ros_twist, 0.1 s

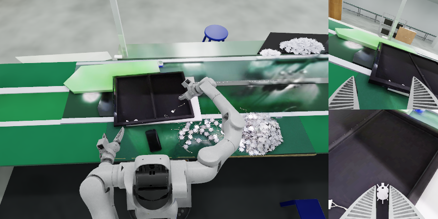R 668 -204 60, 35 36 -86, 72 -70 0, 25. L 350 264 151, 92 2 -38, 15 -94 31, 119. Camera -185 -37 1273, 52 -2 -85, -4 -100 0

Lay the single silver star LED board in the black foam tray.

right_twist: {linear: {x: -0.002, y: 0.004, z: -0.013}, angular: {x: 0.00, y: 0.00, z: 0.00}}
right_gripper: {position: 0.018}
left_twist: {linear: {x: 0.000, y: 0.000, z: 0.000}, angular: {x: 0.00, y: 0.00, z: 0.00}}
left_gripper: {position: 0.119}
